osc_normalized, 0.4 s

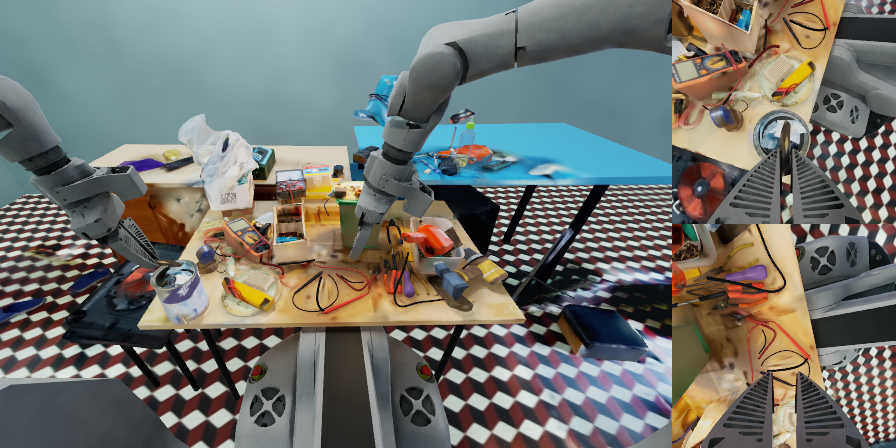R 242 -28 179, 7 25 -97, -97 25 -1, 30. L 203 427 178, 9 -24 -97, -95 -33 0, 12. Base. Camera -238 24 596, 81 -1 -58, -1 -100 1

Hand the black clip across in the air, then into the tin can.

[0.000, 0.000, 0.000, 0.000, 0.000, 0.000, 0.48, 0.053, 0.000, -0.130, -0.005, -0.010, 0.017, 0.90, 0.000, 0.000, 0.000]
